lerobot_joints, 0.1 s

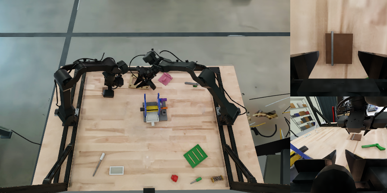R joints -37 144 105 -14 -63 -37, 213 71 73, -54 76 -36, 84 51 -18, 23. L joints 42 113 72 -62 -8 37, 210 259 32, -5 26 -96, 100 6 -3, 77. Camera -302 28 1027, 42 -1 -91, 0 -100 1
{"right_j1.pos": -37.5, "right_j2.pos": 143.9, "right_j3.pos": 105.4, "right_j4.pos": -13.8, "right_j5.pos": -63.5, "right_j6.pos": -37.4, "right_grip.pos": 29, "left_j1.pos": 41.7, "left_j2.pos": 113.1, "left_j3.pos": 71.7, "left_j4.pos": -62.4, "left_j5.pos": -8.1, "left_j6.pos": 37.2, "left_grip.pos": 96}

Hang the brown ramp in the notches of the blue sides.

{"right_j1.pos": -37.5, "right_j2.pos": 143.9, "right_j3.pos": 105.4, "right_j4.pos": -13.8, "right_j5.pos": -63.5, "right_j6.pos": -37.4, "right_grip.pos": 29, "left_j1.pos": 41.7, "left_j2.pos": 113.4, "left_j3.pos": 70.3, "left_j4.pos": -60.3, "left_j5.pos": -8.3, "left_j6.pos": 37.2, "left_grip.pos": 98}
